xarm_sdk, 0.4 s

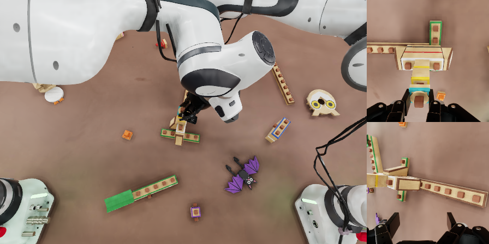R 453 -74 119, -60 10 -79, 80 4 -60, 78. L 285 -15 187, 6 38 -92, -99 15 0, 31. Camera 5 1 790, 37 -2 -93, 2 -100 3
right.set_servo_cartesian([453.4, -73.6, 119.1, -142.6, -5.9, 88.5])
right.set_gripper_position(733)
left.set_servo_cartesian([285.1, -14.9, 186.8, 179.9, 22.6, -98.8])
left.set_gripper_position(288)

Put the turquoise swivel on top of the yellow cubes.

right.set_servo_cartesian([453.5, -73.6, 119.0, -142.7, -5.9, 88.5])
right.set_gripper_position(740)
left.set_servo_cartesian([285.7, -16.3, 178.9, 179.9, 22.3, -98.8])
left.set_gripper_position(2)
